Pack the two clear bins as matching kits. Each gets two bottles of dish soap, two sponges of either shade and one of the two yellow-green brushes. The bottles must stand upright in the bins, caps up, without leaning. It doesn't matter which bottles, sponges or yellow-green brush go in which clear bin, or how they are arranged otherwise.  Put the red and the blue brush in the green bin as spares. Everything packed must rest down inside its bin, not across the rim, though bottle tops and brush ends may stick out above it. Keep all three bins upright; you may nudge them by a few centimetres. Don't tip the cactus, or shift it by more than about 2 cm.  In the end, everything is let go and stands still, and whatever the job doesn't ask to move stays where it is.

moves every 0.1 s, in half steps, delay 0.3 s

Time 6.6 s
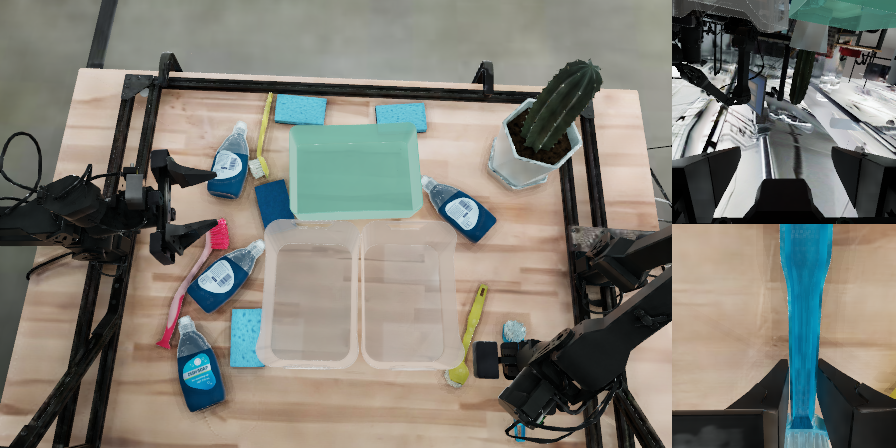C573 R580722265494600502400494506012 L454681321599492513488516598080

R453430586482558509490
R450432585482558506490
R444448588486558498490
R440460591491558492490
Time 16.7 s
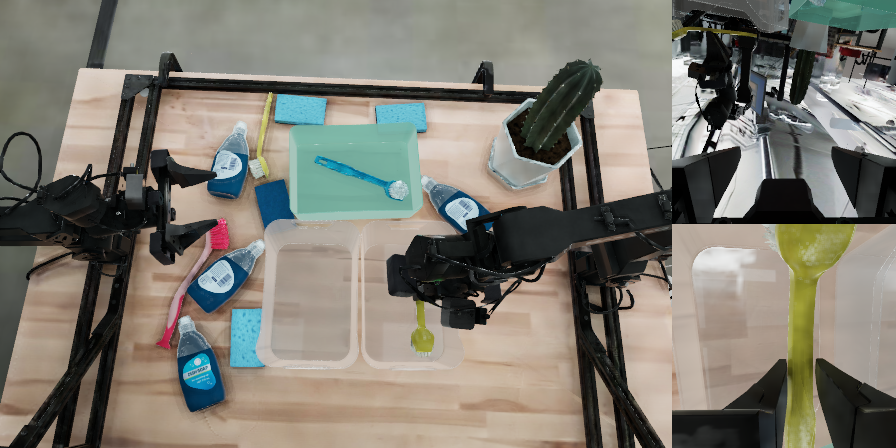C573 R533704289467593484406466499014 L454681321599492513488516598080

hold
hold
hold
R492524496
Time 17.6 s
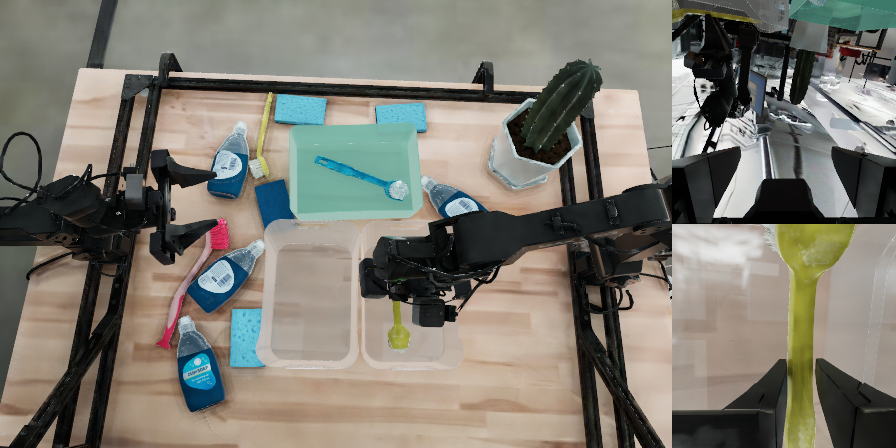C573 R527713288468594485405468498014 L454681321599492513488516598080

R485548497
R488532497
R494516499500498500514
R499506498500498500512
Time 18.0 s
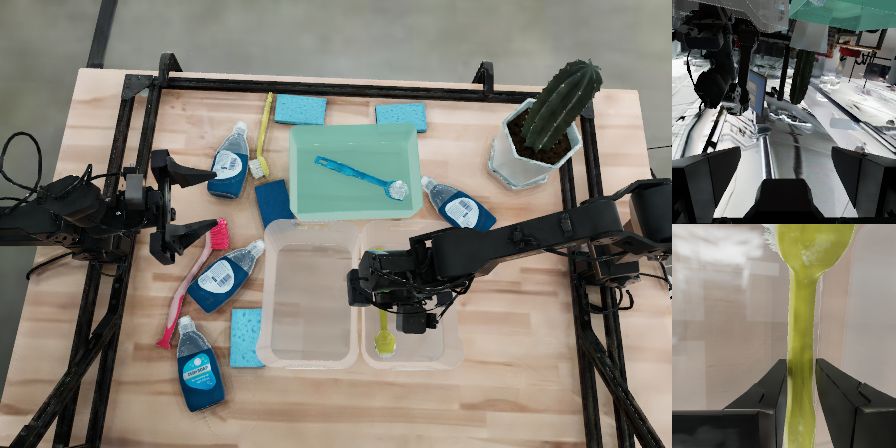C573 R523726287468594485405468498014 L454681321599492513488516598080

R502500499500498500511
hold
hold
hold
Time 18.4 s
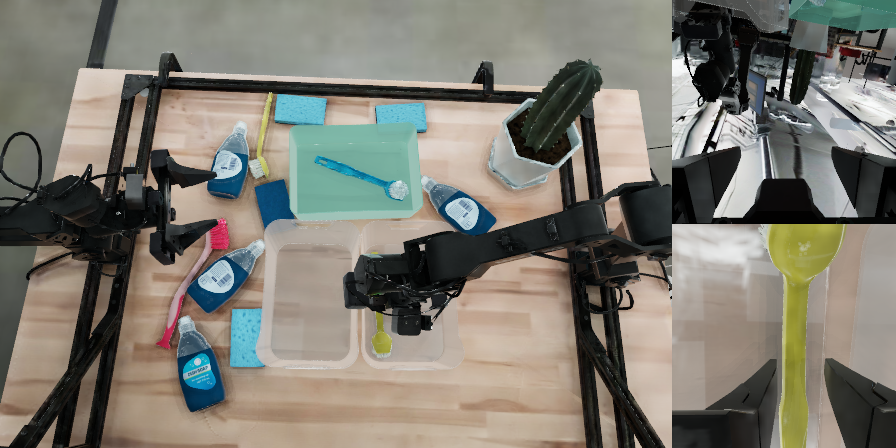C573 R522728287469594485405468497025 L454681321599492513488516598080

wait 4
R507476502500502500500 L505504503503502513500
R514452502499504498500 L511506507507502528500
R518436496498518497500 L520520512513506551500
R517434486498530494500 L528538516518512568500
R520422474494550502500 L533554525521520575482
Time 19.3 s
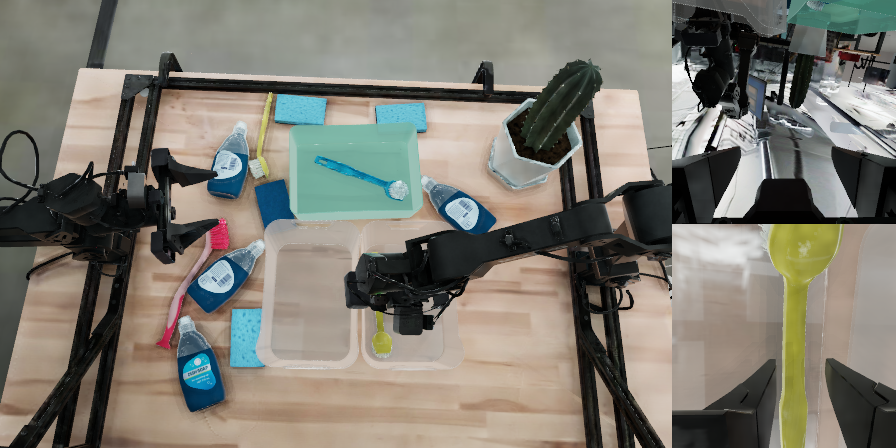C573 R523723287469594485405468498025 L455681322599500512488513598080

R522412470492566509500 L535568528521526578482
R525410467488574514514 L535572534520534576472
R528412468487572516514 L534572537517540573482
R529412466482572516525 L531574536511546565490
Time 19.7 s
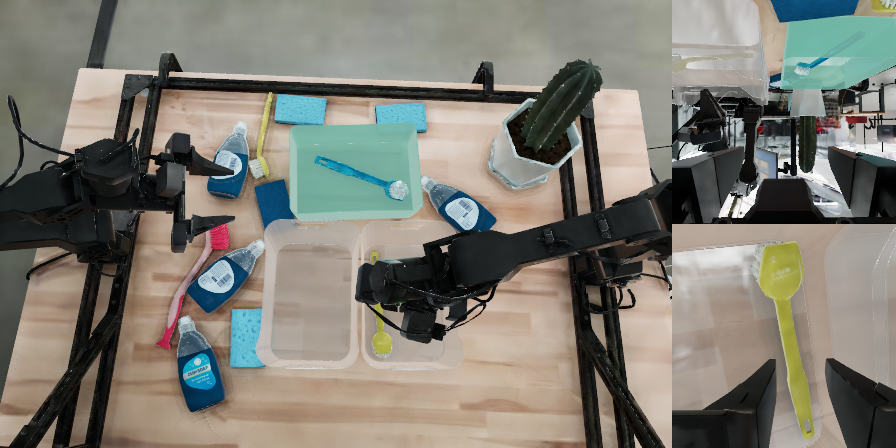C573 R528708282464593492410468529025 L461691326588548504498495600064

R528414465480572516517 L531574529506550562500
R530414464476572519526 L525566521500538546500
R531416465474570518518 L520554515498528532500
R532418467471570521519 L512528508497512515500
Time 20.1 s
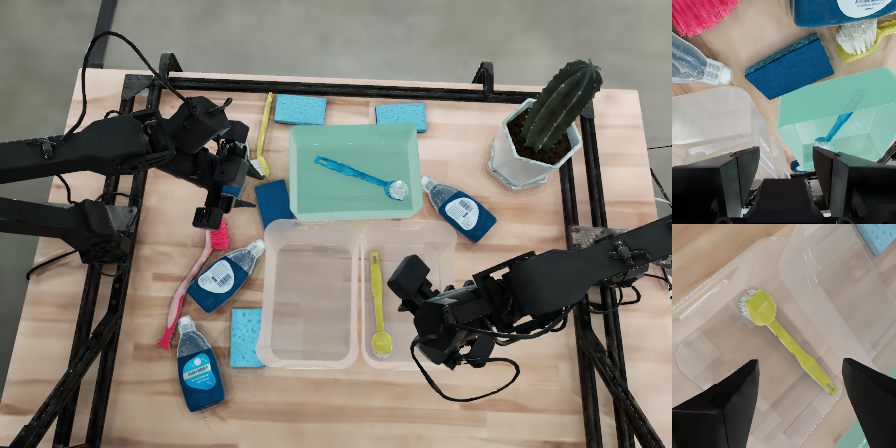C573 R534691274453588503439465572053 L468707333553584487531495595046

R532418470470570524510 L504508505499504506500
R532418470466568527506
R530418471462566530500
R524434476471554525500
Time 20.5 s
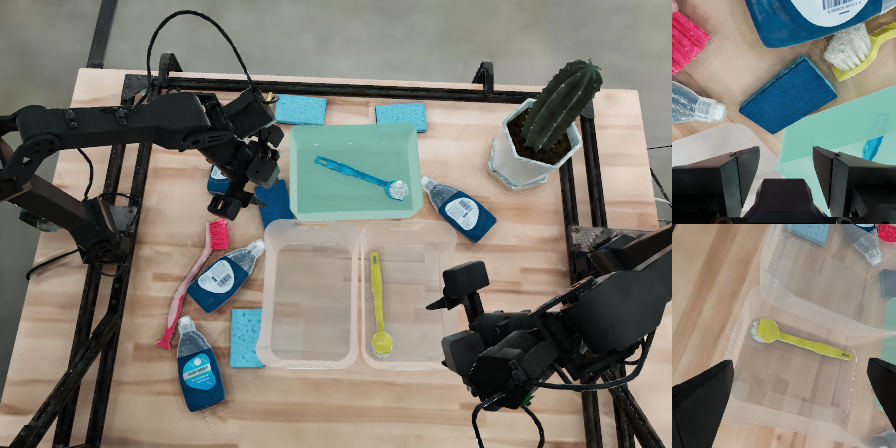C573 R540674266444582512486476596078 L471714335539590480543501590046

R521446481479542519500
R510472490490520510500
R503490498497506505500
hold
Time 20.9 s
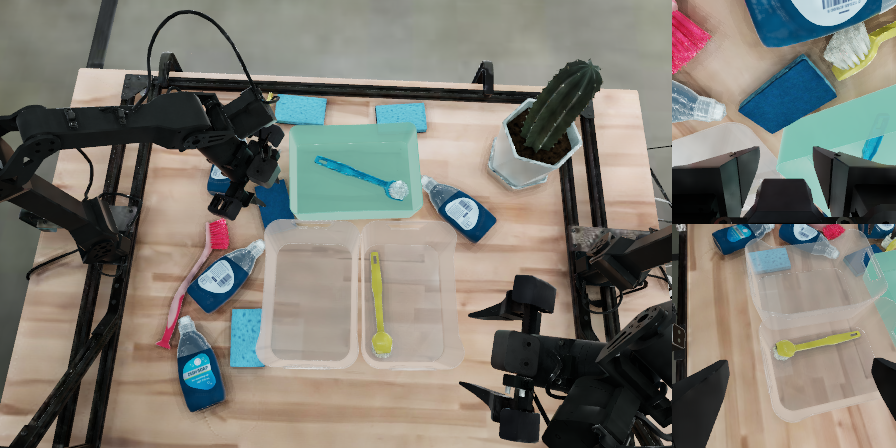C573 R544661260437575520526496597079 L471714335539590480543501590046

hold
hold
hold
L502528499
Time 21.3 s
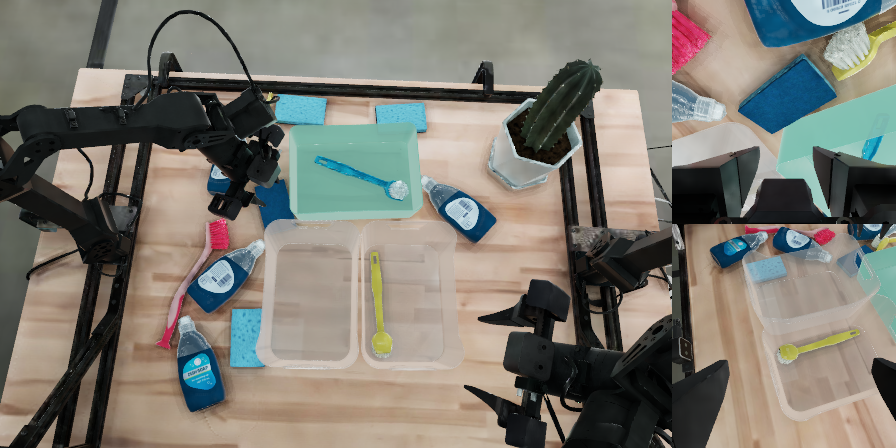C573 R545660259436574520528498596079 L471714335539590480543501590046

L502554496
L500570497498500501500
L502572499
L502556499
L502536499
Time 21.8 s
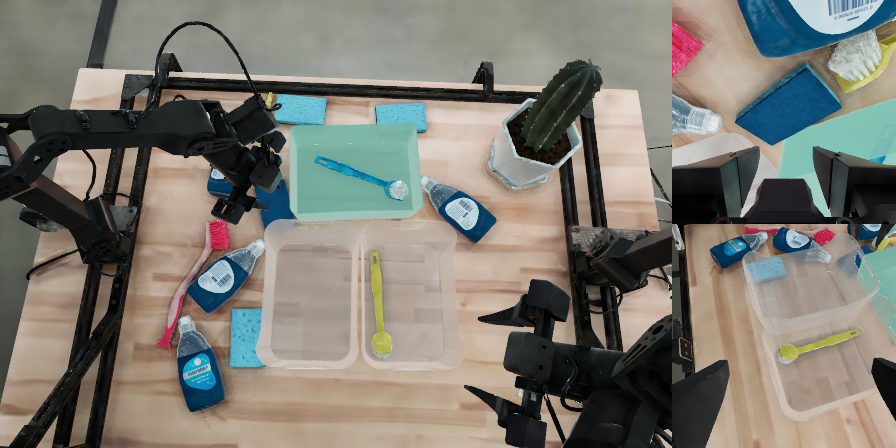C573 R545660259436574520528498596079 L471722335539590480544501590046

L493516495500486500500
L487508493498472501500
L484502490498464501500
L484502490498464501500
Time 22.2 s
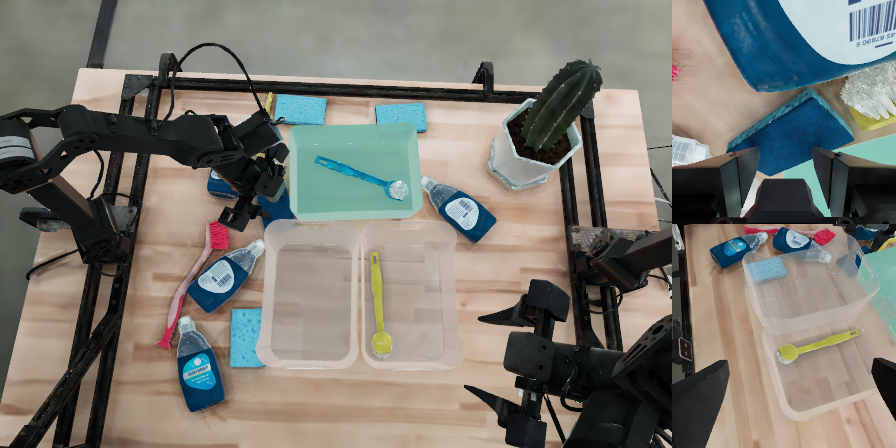C573 R545660259436574520528498596079 L471730334539590481541501591046

L483502491500462500500
L483500491499462498500
L484500490499464498500
L484502492500466500500
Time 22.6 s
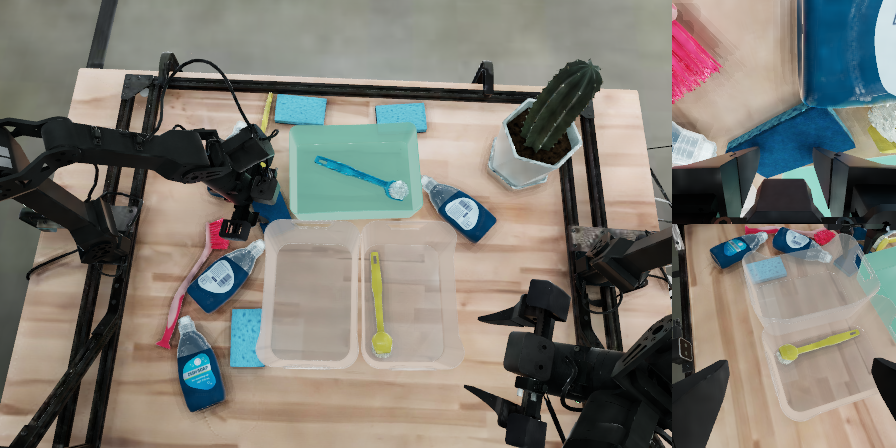C573 R545660259436574520528498596079 L468730332542590491517502599046

L491502495498480501500
L494502499498492501500
hold
hold
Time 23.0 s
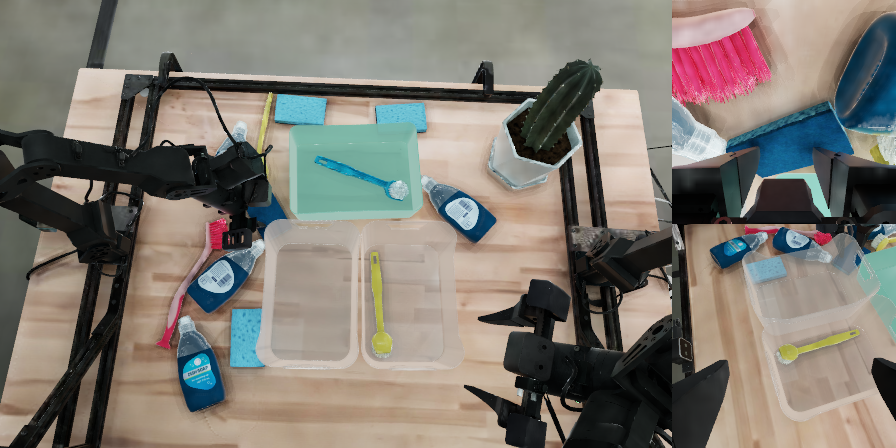C573 R545660259436574520528498596079 L465730331543590501494502600046

hold
L498480501500508503500
L497462502500516503500
L495456507504548505516
L493466508505574506516
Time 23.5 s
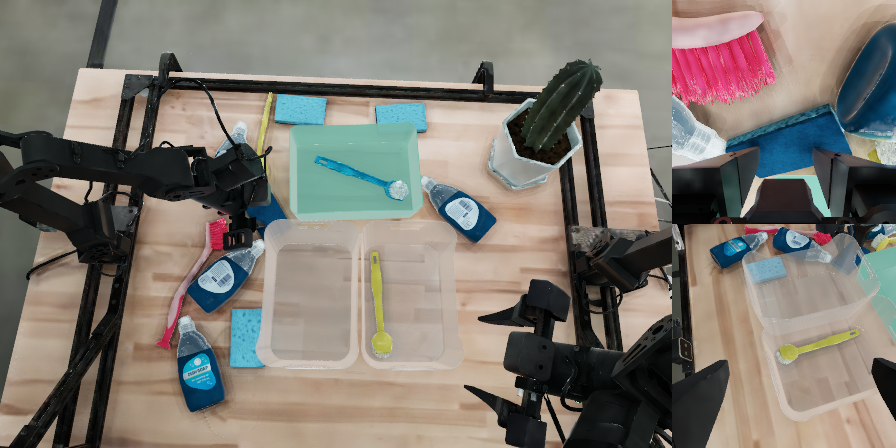C573 R545660259436574520528498596079 L465729331543590500496502600046

L492482506504592505528
L491498502501596504519
L496506501499572498511
L498508501499550496500
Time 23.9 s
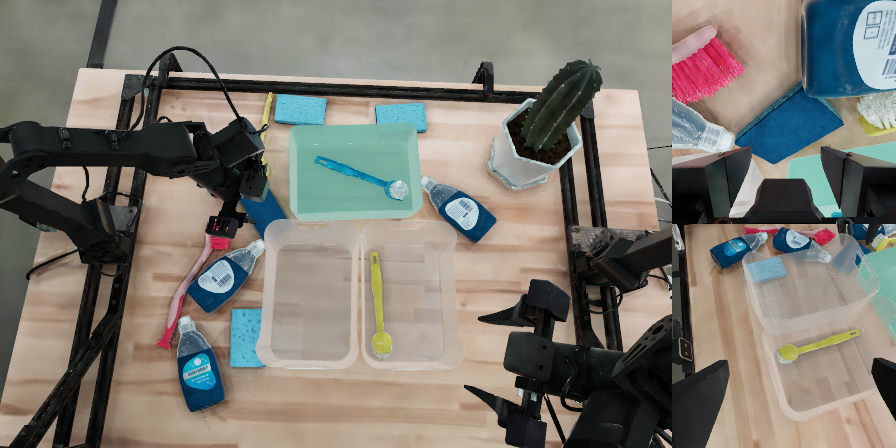C573 R545660259436574520528498596079 L464723332535592483539501592068

L500506503498522497500
L501502502499506498500
hold
hold
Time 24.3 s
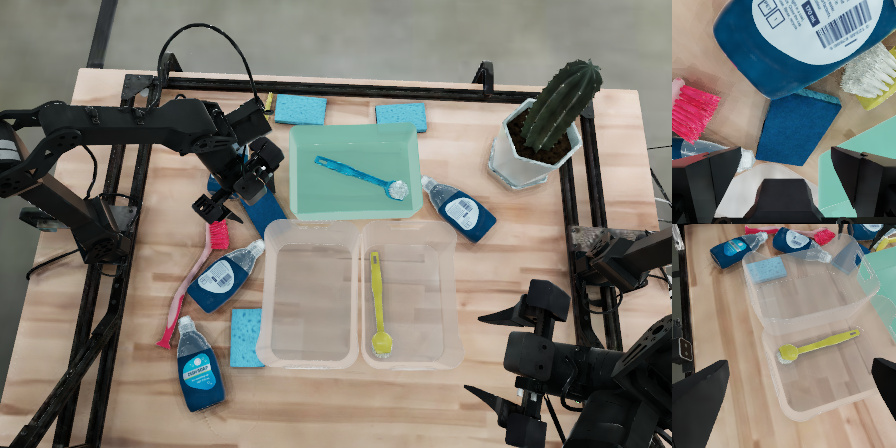C573 R545660259436574520528498596079 L463724332528591470572501569079

hold
hold
L500498503503510500500
L502494506505518496500
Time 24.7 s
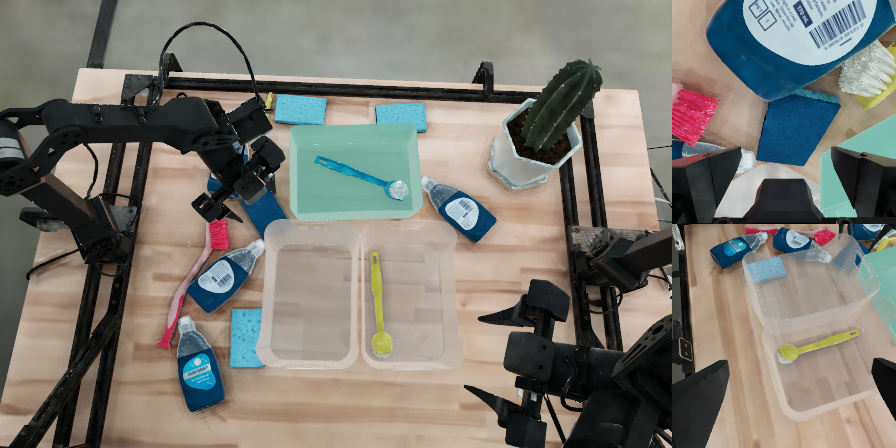C573 R545660259436574520528498596079 L464724332528591470571502570079

L503496513506530498500
L499500518507538502500
L501518514504526502500
L502536506503508500500
L504540499
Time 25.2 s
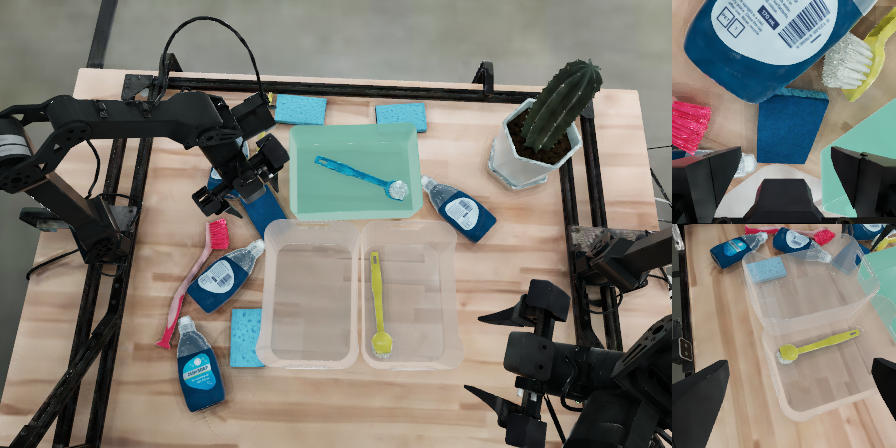C573 R545660259436574520528498596079 L464724334523592468583499556079

L502534499
L500518500500500500460
L500506500500500500460
L501500502500500500460
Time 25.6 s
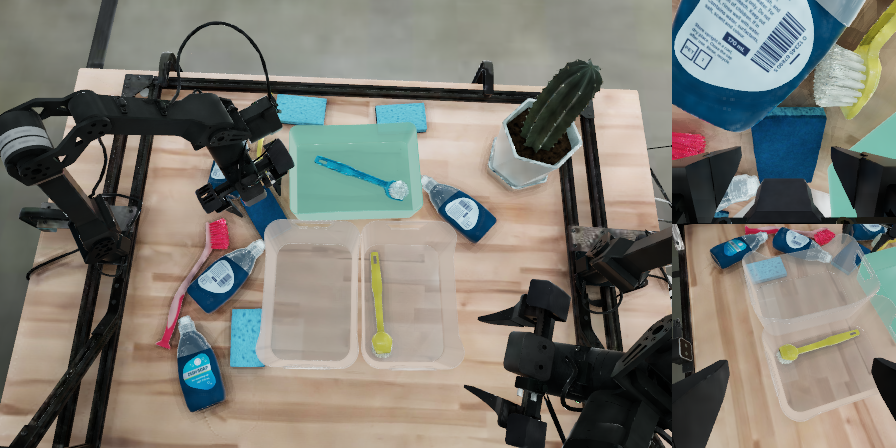C573 R545660259436574520528498596079 L464730334521592468585498552079

L501500502500500500460
L500500500500500500460
L503500500500500500460
hold
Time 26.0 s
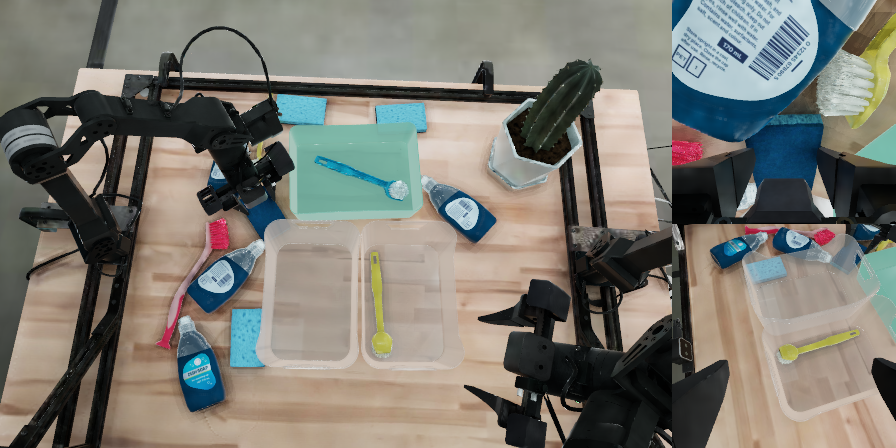C573 R545660259436574520528498596079 L464731335521592468585498552052

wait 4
L498476501
L497452502
L497434502500500497490
L497428505499500496490
L496422508497500492490
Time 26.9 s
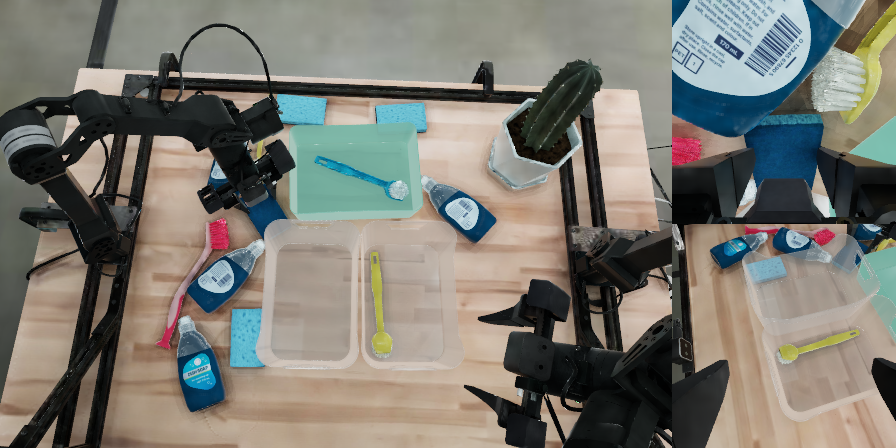C573 R545660259436574520528498596079 L464727335521592468585499553052

L493418508494498489490
L501422502494492489490
L515428493493486488490
L544444465490474497490
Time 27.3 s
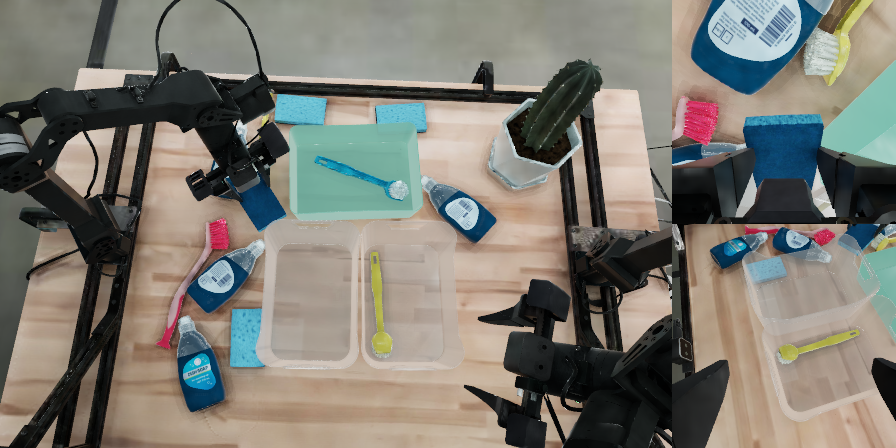C573 R545660259436574520528498596079 L463712336526591466585496553052

L568458441488464504490
L587472423487458510490
L592480419488456514490
L598486417494458518490
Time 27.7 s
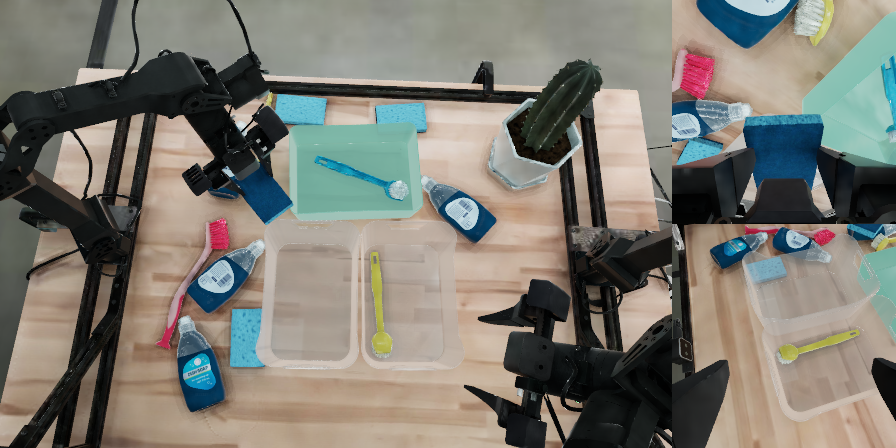C573 R545660259436574520528498596079 L471700330533588466575497566052

L599490419498462520490
L603496424498462517490
L603502424497460515490
L601508425493458511490
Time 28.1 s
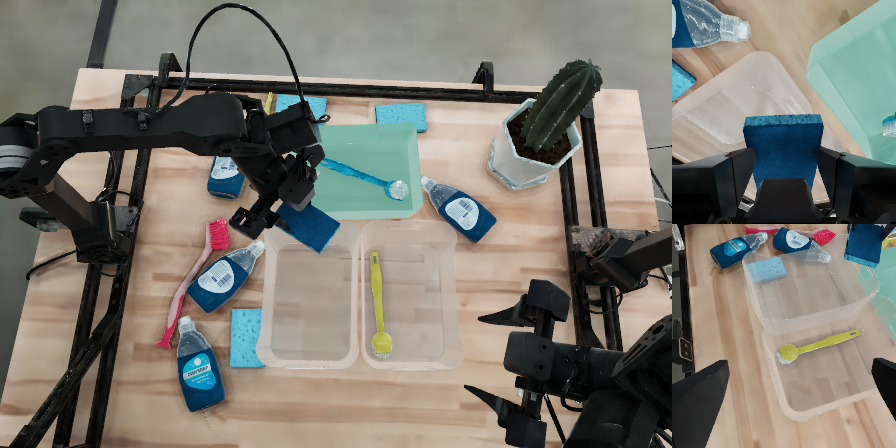C573 R545660259436574520528498596079 L491697315531591472552508585052

L602510426489456506490
L601516428490456503490
L598522427491458505490
L575526443494468505490
